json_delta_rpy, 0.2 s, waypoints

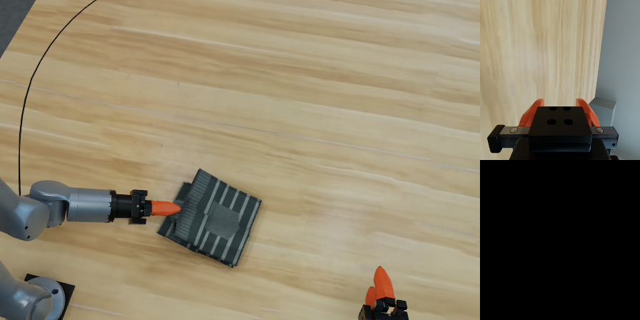R 154 -222 184, 85 4 -53, 53 1 85, 45. L 238 180 75, 26 -85 -46, 7 49 -87, 12. Camera 28 -7 918, 38 8 -92, 20 -98 0

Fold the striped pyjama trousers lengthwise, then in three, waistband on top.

{"right": {"position": {"x": 0.0, "y": -0.2, "z": -0.2}, "rotation": {"roll": 0.0, "pitch": 0.1, "yaw": -0.1}, "grip": 0.50}, "left": {"position": {"x": 0.1, "y": 0.0, "z": 0.0}, "rotation": {"roll": 0.0, "pitch": -0.1, "yaw": 0.0}, "grip": 0.27}}
